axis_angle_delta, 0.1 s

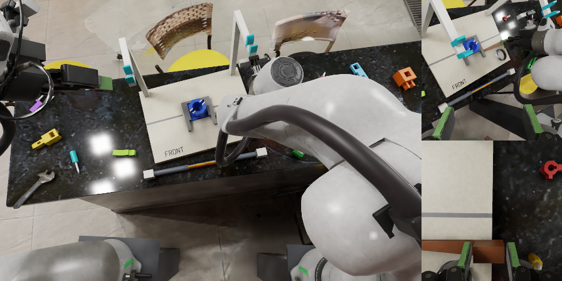R 496 -103 53, 24 9 -97, 31 -95 -1, 39. L 344 239 422, 32 -53 -78, -12 -85 52, 73. Camera 75 5 917, 32 2 -95, 4 -100 -1

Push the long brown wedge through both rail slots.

right position: -0.4 -0.1 0.0; rotation: -0.08 1.00 -0.04 0.4; gripper: 0.0
left position: 0.0 0.0 0.0; gripper: 7.3
